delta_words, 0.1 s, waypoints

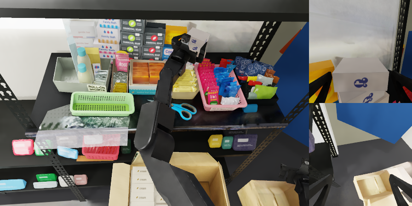R 735 975 409, 27 55 79, 96 -13 -24, 99. L 205 545 783, 52 -21 82, 84 0 -54, 99. Base. Camera 726, 5 78 62, 100 -6 0

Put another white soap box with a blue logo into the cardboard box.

R right 0 tipaway 0 L away 1 tipaway 0 close 54 B500500499
